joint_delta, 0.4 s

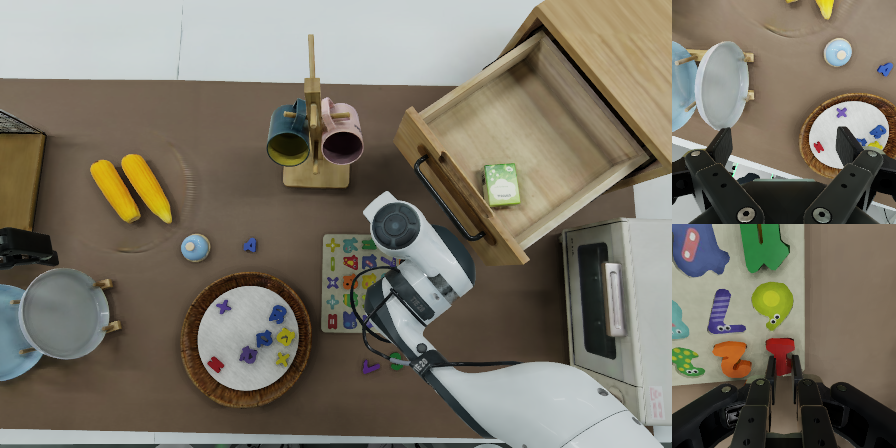R joints 11 23 13 -110 -22 124 -46, 563 -186 23, 2 -26 -97, 100 -8 4, 16. L joints 1 -5 -2 -94 1 82 -19, 489 418 355, -10 1 -100, 35 -94 -4, 87. Camera 481 -15 859, 15 0 -99, 1 -100 0

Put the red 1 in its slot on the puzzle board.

R500500500499500501500515 L500500500500500500500501
